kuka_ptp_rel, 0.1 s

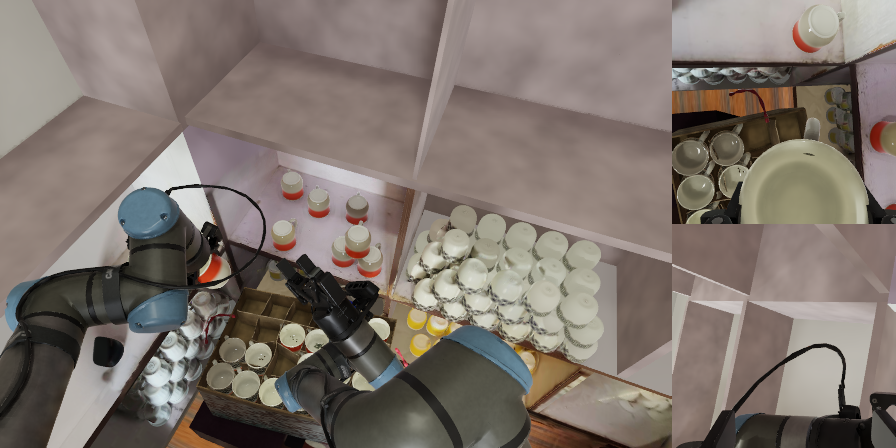R joints -37 -140 -96 98 103 100, 462 189 359, 27 71 65, 25 60 -76, 87. L joints -63 -72 -120 -61 88 -56, 448 377 261, 30 13 -95, 95 -14 28, 67. Camera 80 -20 1002, 59 19 -78, 30 -95 0

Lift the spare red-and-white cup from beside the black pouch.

R: GRIP(87.3)
L: PTP_REL {A1 0.02, A2 0.92, A3 1.10, A4 -1.59, A5 -3.27, A6 1.90}
L: GRIP(43.8)
